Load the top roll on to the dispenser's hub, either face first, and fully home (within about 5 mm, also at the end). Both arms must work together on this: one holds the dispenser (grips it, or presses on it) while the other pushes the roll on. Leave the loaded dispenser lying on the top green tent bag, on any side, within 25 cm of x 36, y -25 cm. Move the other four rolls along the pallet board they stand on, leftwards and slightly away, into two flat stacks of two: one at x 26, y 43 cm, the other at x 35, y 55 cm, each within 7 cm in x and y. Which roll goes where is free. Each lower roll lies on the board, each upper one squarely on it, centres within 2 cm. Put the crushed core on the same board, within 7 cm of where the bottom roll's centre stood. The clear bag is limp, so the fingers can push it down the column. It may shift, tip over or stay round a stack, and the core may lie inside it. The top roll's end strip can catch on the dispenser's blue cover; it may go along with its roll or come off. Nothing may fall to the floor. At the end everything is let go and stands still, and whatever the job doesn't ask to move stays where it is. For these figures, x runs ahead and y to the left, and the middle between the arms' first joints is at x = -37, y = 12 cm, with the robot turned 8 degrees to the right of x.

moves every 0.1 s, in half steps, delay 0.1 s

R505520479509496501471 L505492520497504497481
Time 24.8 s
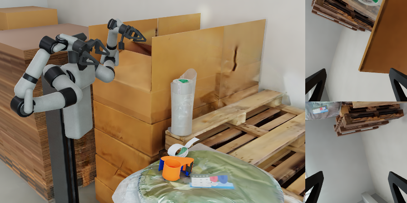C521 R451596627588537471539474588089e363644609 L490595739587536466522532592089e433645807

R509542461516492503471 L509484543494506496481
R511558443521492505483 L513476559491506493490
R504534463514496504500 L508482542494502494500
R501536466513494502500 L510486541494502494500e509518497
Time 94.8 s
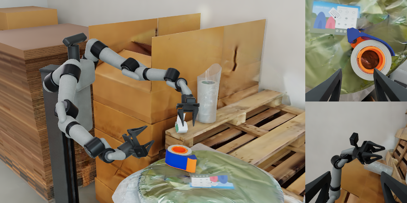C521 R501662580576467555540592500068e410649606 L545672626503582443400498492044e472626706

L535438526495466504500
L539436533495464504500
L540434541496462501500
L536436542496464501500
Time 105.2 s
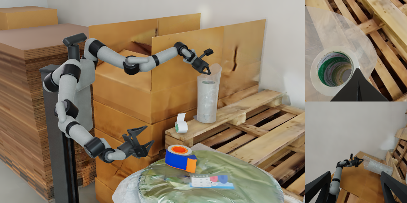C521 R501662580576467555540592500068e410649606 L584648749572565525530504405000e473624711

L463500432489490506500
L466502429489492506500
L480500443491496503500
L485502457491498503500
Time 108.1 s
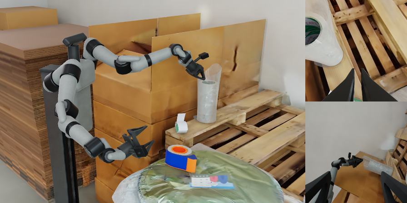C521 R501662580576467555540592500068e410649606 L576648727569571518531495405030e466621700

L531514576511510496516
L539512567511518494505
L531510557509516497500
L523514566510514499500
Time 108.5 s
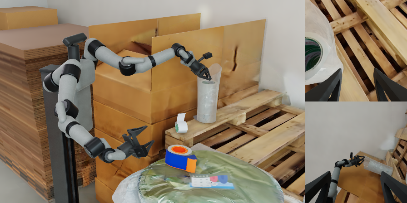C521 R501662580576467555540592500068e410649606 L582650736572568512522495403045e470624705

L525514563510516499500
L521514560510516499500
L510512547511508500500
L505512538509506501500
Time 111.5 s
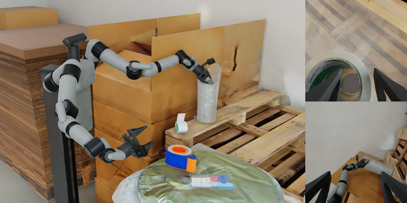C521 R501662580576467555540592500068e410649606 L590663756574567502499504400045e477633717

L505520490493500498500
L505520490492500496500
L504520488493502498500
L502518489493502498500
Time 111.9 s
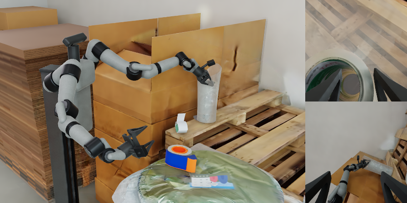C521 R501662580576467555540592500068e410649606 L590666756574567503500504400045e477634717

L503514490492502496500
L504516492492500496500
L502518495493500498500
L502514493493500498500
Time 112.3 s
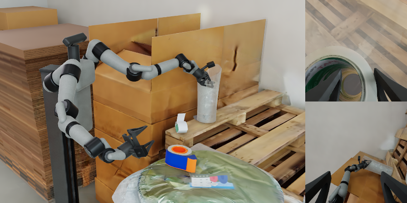C521 R501662580576467555540592500068e410649606 L590669757575567502499504400045e477635717

L503506490493500498500
L503506490493500498500
L503504490493500498500
L502504489493500498500
L502504489493500498500
L502504493493500498500
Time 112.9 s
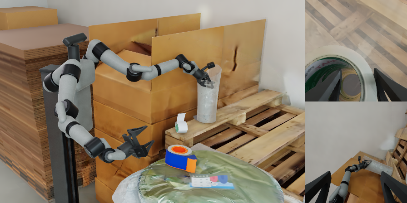C521 R501662580576467555540592500068e410649606 L591669756575566502499504400045e477636717

L501504496
L499506496
L499506498
L500504500
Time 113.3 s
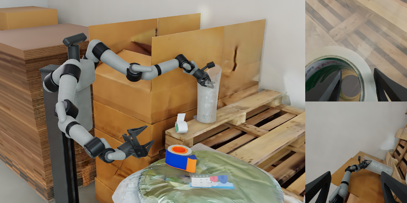C521 R501662580576467555540592500068e410649606 L591668756576565501499502400045e477636718

L499504498
L499506496
L499504496500500500460
L500504500500500500460
L497506499501500502468
L497508499501500502470
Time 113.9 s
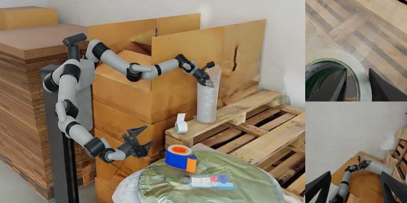C521 R501662580576467555540592500068e410649606 L591668756576565501499502400031e477636718

L497506499501500502470
L497506499501500502470
L498506501
L498506501
L497506499
L497506499
L501494497
L503482497
L506452498501496497490
L511424500504490492490
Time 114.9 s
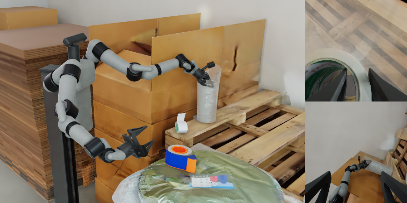C521 R501662580576467555540592500068e410649606 L591668756575567501501501400029e477634718

L512400498506484487471
L514380493505484485474
L503386484504480488477
L490400472501476491477
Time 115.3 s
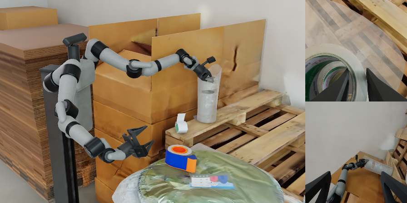C521 R501662580576467555540592500068e410649606 L591658755575565510512502401024e477630717

L474436456499476498477
L468458435496482499490
L472464440496486499490
L472460444497488499490
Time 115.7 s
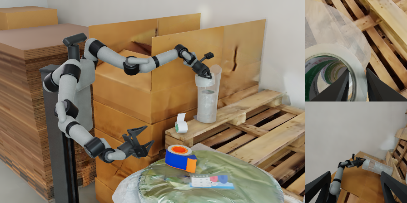C521 R501662580576467555540592500068e410649606 L585653747571568521527501404024e473625711

L470458445500488500490
L470456451500488500490
L484458461499494496490
L488462472501496496490
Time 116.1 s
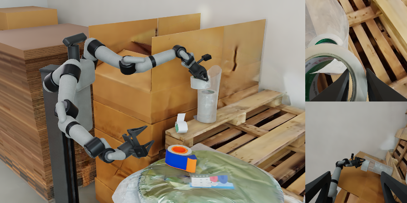C521 R501662580576467555540592500068e410649606 L578653736565572524535500406024e469623705

L488464479
L487464481501496496490
L490464484
L494464483502498495490
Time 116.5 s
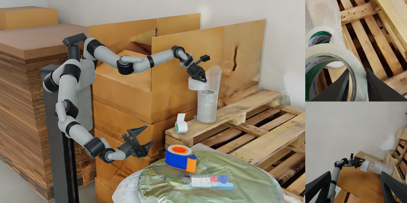C521 R501662580576467555540592500068e410649606 L575653732564573525537500407024e467622701

L496464489
L497464492501496496490
L497464491
L497462491502498495490
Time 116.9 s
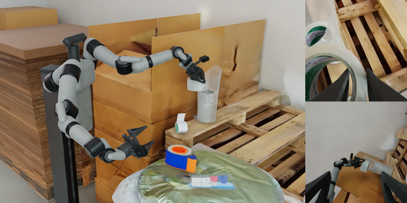C521 R501662580576467555540592500068e410649606 L573653729562574526538500407024e465621700

L499466490
L501466496502500495490
L503464503502498493490
L504464505502498493490
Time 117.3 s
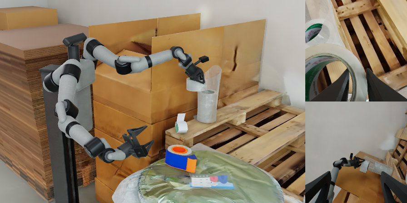C521 R501662580576467555540592500068e410649606 L572653727562575526538501407024e465621699

L506464504502498493490
L506464504502498493490
L505470502502500493490
L503484501
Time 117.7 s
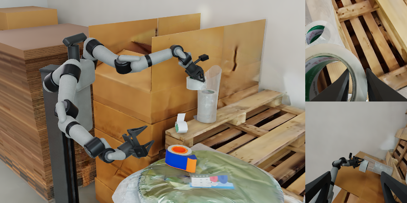C521 R501662580576467555540592500068e410649606 L572650727563573526538500408024e464620699

L502492506
L503496501
hold
hold
hold
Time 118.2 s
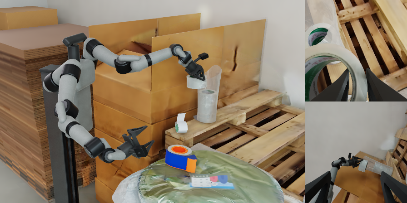C521 R501662580576467555540592500068e410649606 L572649728563573526539500408024e464620699

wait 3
L497530497507500508490
L493560492514502514490
L492564494512502517490
L491578503508500516490
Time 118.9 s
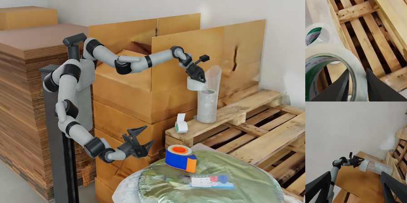C521 R501662580576467555540592500068e410649606 L573654726562574528537505407024e465621699

L493576505505500513490
L494574508504498511490
L494582508501498510490
L496584508498498507490
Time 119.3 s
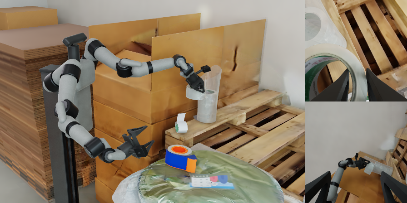C521 R501662580576467555540592500068e410649606 L572668725556577530535511407024e466626700

L496580506498498505490
L494584502
L496584499496498501490
L496580499e502518506
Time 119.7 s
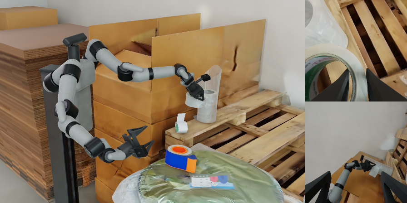C521 R501662580576467555540592500068e410649606 L572680728555577532536513408024e467631700

L496584499496498499490e502520506
L499578503499496496490
L500568511501496496490
L493576511500496500490
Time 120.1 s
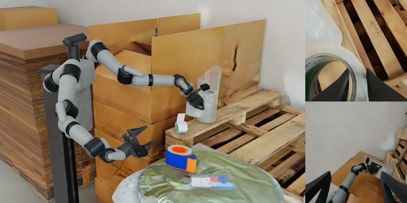C521 R501662580576467555540592500068e410649606 L573693727557576532537511408024e467635701

L493574511497498499490
L494564513
L495552510497496499490
L496532508
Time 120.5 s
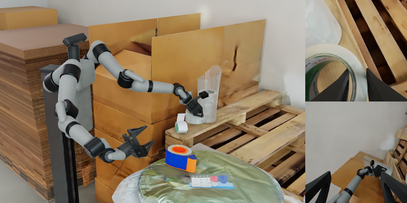C521 R501662580576467555540592500068e410649606 L573705730558574533537512408024e468640702

L496528499e505500509
L497526499e506496511
L496524501
L497518510499498498490
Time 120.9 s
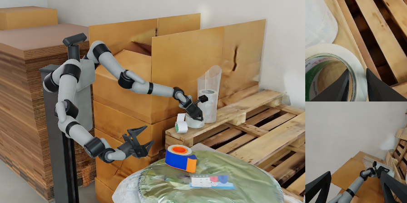C521 R501662580576467555540592500068e410649606 L573710729559574532537511408024e468642704

L494520508
L491526505
L492526507
L494524502
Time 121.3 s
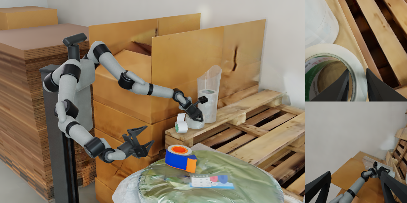C521 R501662580576467555540592500068e410649606 L573712730559573533537511408024e469643704

L494520500
L496512501e505496507
L497508503e505494507
L495508504
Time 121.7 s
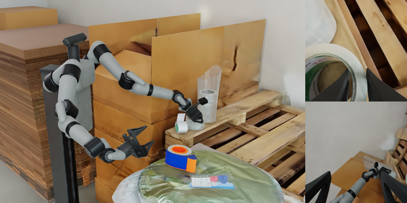C521 R501662580576467555540592500068e410649606 L573713729560573532537510408024e469643705

L493508505
L493508505
L493508505
L495506504
L495506504
L496506501
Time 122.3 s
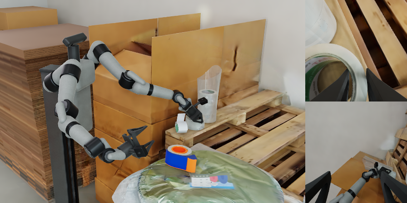C521 R501662580576467555540592500068e410649606 L573713729560574532538510408024e469642705

L497506503
L499504503
L498502501501502502523
L498504501501500502523
L498502501500500500521
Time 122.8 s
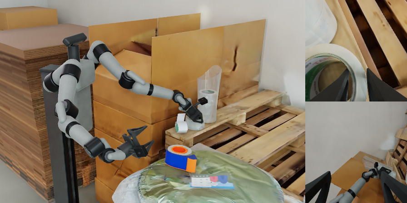C521 R501662580576467555540592500068e410649606 L573714730559574532538510408034e469642705

L499500498
L500502494
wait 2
L501492497
L502482499
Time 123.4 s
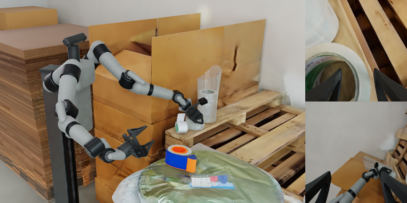C521 R501662580576467555540592500068e410649606 L572714731559574533538511408045e469642705

L503452501
L502426495
L523402494498510494500
L541398496497518491500
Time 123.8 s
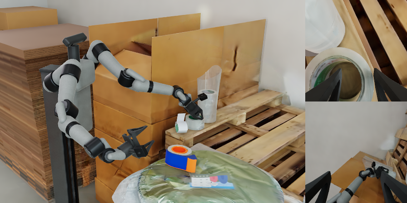C521 R501662580576467555540592500068e410649606 L572705732559574533538511408045e468638704

L544402504497518491500
L543400506499518490500e507454513
L538394518500516489500e507452514
L536394519498518488500
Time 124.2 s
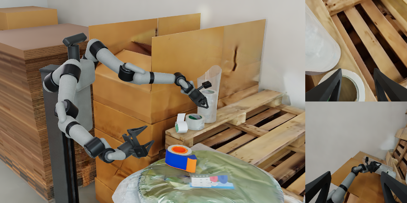C521 R501662580576467555540592500068e410649606 L580687731566571523526507404045e469631704

L533400522498520488500
L530404536499520490500
L522428562499516492500
L516452569497514492500
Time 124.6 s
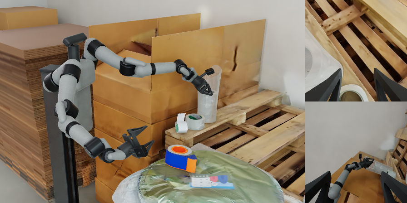C521 R501662580576467555540592500068e410649606 L586670735574567511512503401045e470625706

L510470562498512494500
L506484536501506497500
L502494529502504499500
L501500527499506498500
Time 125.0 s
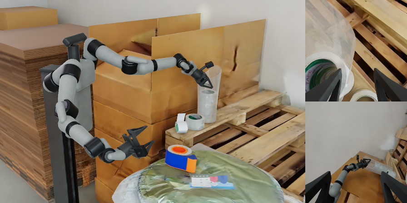C521 R501662580576467555540592500068e410649606 L587665746576565505505502400045e472624710

L502498529499508498500
L500500536e506494517
L500502530500502500500
L500498519
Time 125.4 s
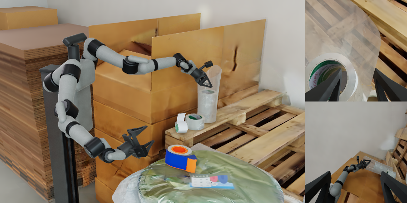C521 R501662580576467555540592500068e410649606 L587666751576565502502501400045e473624712

L505490509501506497500
L504494511501506497500
L502496516
L499496515
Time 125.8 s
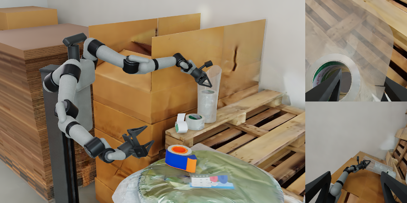C521 R501662580576467555540592500068e410649606 L588666753576564500499500400045e473624713

L500498511
L500498506
hold
hold
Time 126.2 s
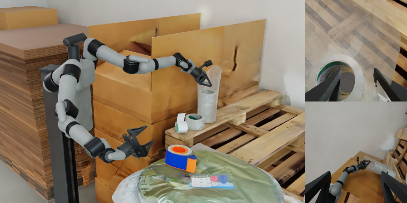C521 R501662580576467555540592500068e410649606 L587665754577564500499501400045e474624714

hold
L515524499500502500500
L530548496
L523542494
L509536490495500498500
L507530489494500496500
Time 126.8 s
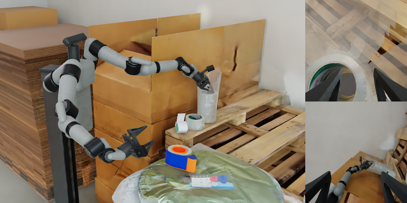C521 R501662580576467555540592500068e410649606 L590673754575566500497503400045e476627718

L507520489494500496500
L501530491495498498500
L505526490495498498500
L505520490493500498500
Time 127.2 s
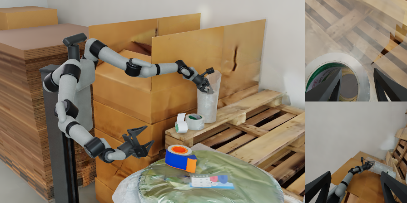C521 R501662580576467555540592500068e410649606 L591677755576565500498503400045e476629718

L505518490495500498500
L506514492494500496500
L506516492492500496500
L504516492493498498500
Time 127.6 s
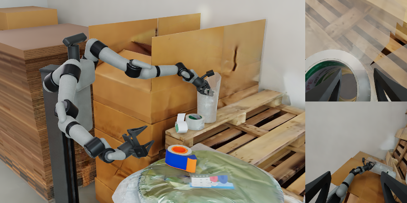C521 R501662580576467555540592500068e410649606 L591681755576565500497503400045e476631718

L504514492495500498500
L504512492495500498500
L504514494495500498500
L504510494495498498500
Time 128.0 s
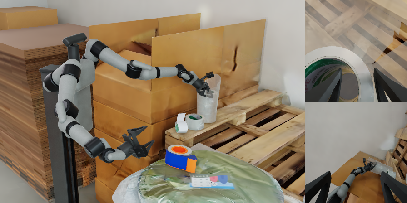C521 R501662580576467555540592500068e410649606 L591683756576565500497503400045e476632719

L505506490493498498500
L502506489493500498500
L502506489493500498500
L501506491495498498500
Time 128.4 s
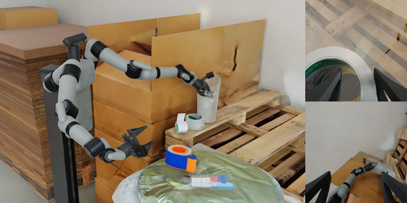C521 R501662580576467555540592500068e410649606 L591683756576565500497503400045e476632719

L501506491495498498500
L502506493
L499506496
L497506499
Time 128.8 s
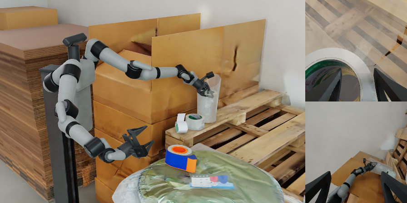C521 R501662580576467555540592500068e410649606 L592683756577564499498502400045e476632719

L499506496
L499506496498500501460
L499504498498500501460
L497506499499500503468
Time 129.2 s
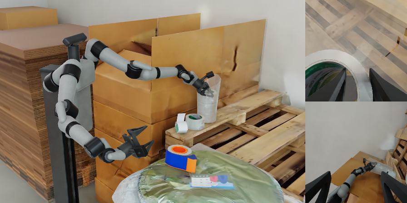C521 R501662580576467555540592500068e410649606 L592683756578563500498502400032e476632719

L497506499499500503469
L499506496499500503469
L498506494
L498506494
L499506496
L499506496
L499494492
L501480491
L504452494501498497490
L509424497506494494490
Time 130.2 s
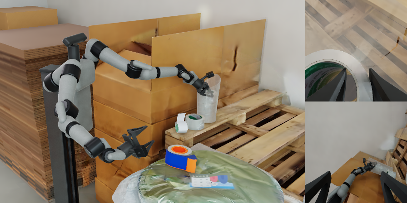C521 R501662580576467555540592500068e410649606 L591683756577564500499500400031e476632719

L512400498507488491471
L513384502507482489475
L503388490505478490477
L491406474502476495477
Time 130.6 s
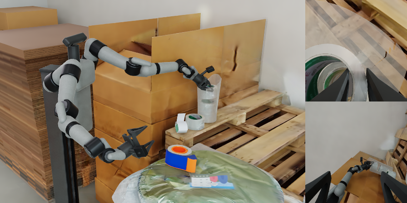C521 R501662580576467555540592500068e410649606 L591672756577564509510502401024e475627717

L475442447497478499477
L469460437498480501490
L474466444500482500490
L475464443500486500490
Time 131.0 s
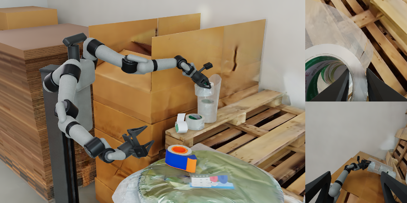C521 R501662580576467555540592500068e410649606 L584668745571567521527501404024e470622709

L473460448500486500490
L473460454502486499490
L486462467502492495490
L491466474501494496490
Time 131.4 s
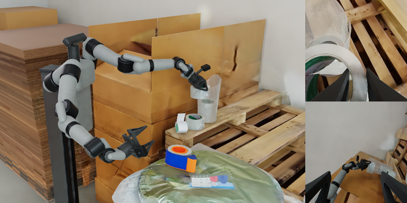C521 R501662580576467555540592500068e410649606 L578667737567569526535501406024e467620704

L490468478501494497490
L491464480503494497490
L495462485502496495490
L496466482502498495490e488474496
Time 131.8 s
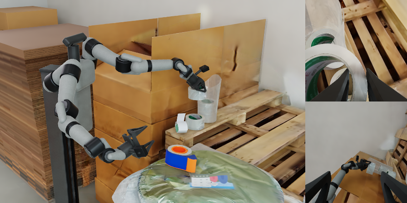C521 R501662580576467555540592500068e410649606 L575668731565570528538502408024e464619701

L498466488502496495490e489474500
L503458490506498494490
L504452501508498493490
L502460499506498494490
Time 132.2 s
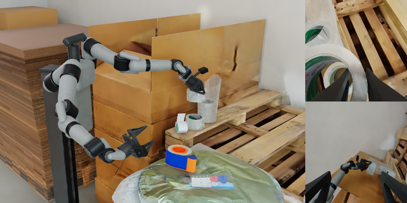C521 R501662580576467555540592500068e410649606 L573668727564572527539500408024e463617700

L501466504506496494490
L503466503506498494490
L508464506506498492490e497484503
L508464510504498492490e498484505
